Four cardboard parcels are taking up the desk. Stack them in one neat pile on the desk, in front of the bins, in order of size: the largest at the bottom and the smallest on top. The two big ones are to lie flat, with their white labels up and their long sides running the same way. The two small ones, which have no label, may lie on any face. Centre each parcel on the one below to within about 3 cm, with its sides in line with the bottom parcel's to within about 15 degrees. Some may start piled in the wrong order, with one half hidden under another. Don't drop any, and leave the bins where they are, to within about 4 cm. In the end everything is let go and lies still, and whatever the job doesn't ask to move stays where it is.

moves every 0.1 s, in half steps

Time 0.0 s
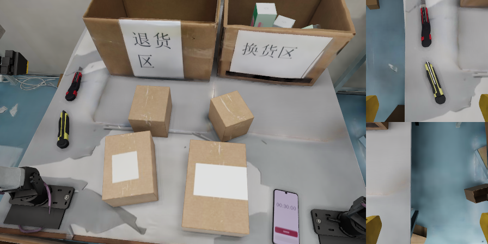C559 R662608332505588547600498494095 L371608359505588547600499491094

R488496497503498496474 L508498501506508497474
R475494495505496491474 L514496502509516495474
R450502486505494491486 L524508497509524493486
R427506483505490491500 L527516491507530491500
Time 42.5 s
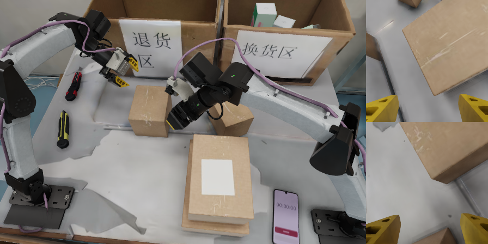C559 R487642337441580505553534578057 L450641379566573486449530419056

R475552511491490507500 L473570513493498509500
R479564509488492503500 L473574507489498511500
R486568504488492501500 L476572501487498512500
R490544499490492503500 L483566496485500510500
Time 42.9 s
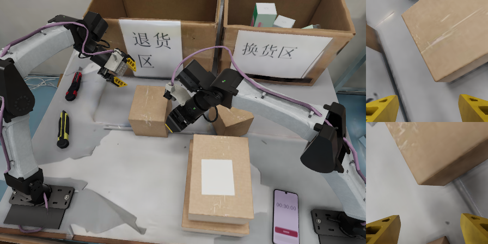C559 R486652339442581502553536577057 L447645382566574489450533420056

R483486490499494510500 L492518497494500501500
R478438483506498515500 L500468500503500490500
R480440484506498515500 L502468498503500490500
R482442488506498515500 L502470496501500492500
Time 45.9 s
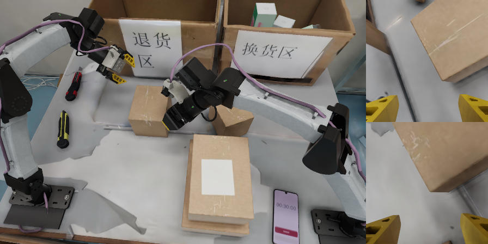C559 R483647339438579505552536577057 L447640383570571491451537421056

R495486493499496506500 L497506494
R497486492498496504500 L497506494
R497488492498496504500 L497506494
R497488492498496504500 L497506494
R497488492498496504500 L498506496
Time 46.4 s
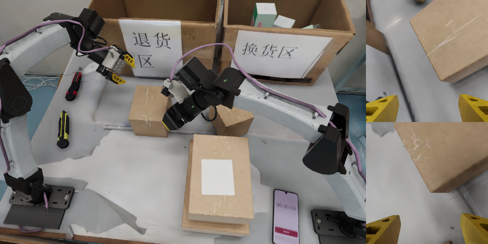C559 R483647339438579505552536577057 L446641382569571490451536421056

R497488492498496504500 L500504498
R497488492498496504500
R497490492
R497490494
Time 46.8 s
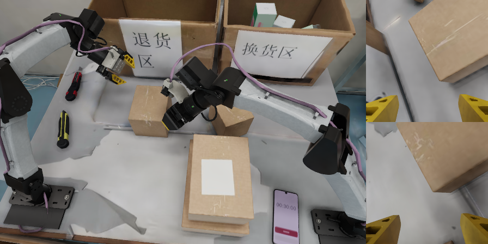C559 R483646338437578504551537577057 L446641382569571490451536421056

R500492496
R500498498
hold
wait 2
R498528498498496498500 L498514504500498500500
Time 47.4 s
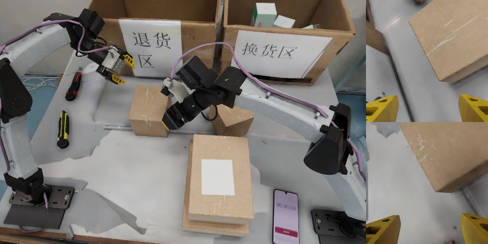C559 R483645338437577504551538578057 L446641382569571490451536421056

R496556497494494497500 L497528510502496500500
R494578499492494497500 L494552513504494502500
R494590501494494497500 L492562519508492501500
R495602505496496497500 L496570521508494499500
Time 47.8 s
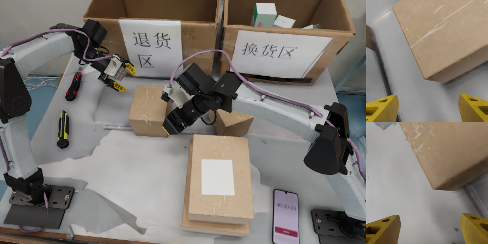C559 R483652337437578500549539578057 L445651381568572488452532419056

R495608509497500494500 L501574522510496499500
R493612511499502494500 L505578522510498499500
R494596513499504494500 L506566519508498499500
R494598517499506494500 L511570509502500502500
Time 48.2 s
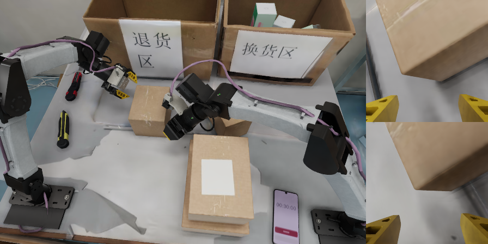C559 R482661337437578500548540578057 L445660381569571490452535419056

R494600517499506492500 L516578500497502504500
R496604519499508492500 L519596488489502505500
R496608519499508490500 L520604479485504508500
R501600524496508486500 L525570473491502507500
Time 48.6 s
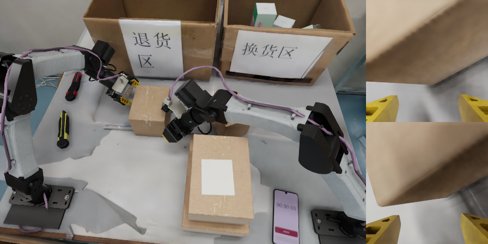C559 R481668338437577501549539578057 L446670379568572486451531418056

R502588530492506483500 L527532473499500506500
R502570534492504483500 L525504477505498505500
R504562530490504483500 L521486487511498505500
R515568522490504483500 L517482492513498505500
